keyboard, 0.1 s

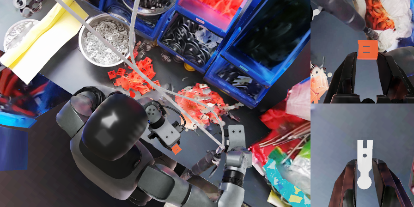R 251 1300 47, -1 98 22, 100 1 -2, 17. L 58 1224 54, 47 64 -61, -78 -3 -63, 25. Camera 1324, 0 99 15, 100 0 0

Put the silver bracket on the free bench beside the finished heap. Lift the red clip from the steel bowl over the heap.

R> r1 x8 L> x7
